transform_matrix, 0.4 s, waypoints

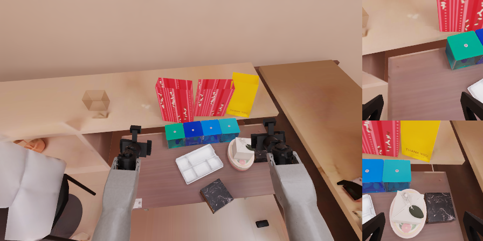R 608 -305 392, 80 -11 -59, -1 -99 17, 89. L 587 278 367, 77 6 -64, -3 -99 -12, 89. Base. Camera 162 57 1103, 60 2 -80, 1 -100 -2
right matrix: 0.601 -0.008 0.799 0.608 0.129 -0.986 -0.107 -0.305 0.789 0.168 -0.592 0.392; gripper: 0.089
left matrix: 0.643 -0.029 0.765 0.587 -0.112 -0.992 0.056 0.278 0.758 -0.121 -0.641 0.367; gripper: 0.089
base: 0.000 0.000 0.000

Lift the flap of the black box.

right matrix: 0.601 -0.008 0.799 0.609 0.129 -0.986 -0.107 -0.305 0.789 0.168 -0.592 0.392
base: 0.019 0.004 0.000
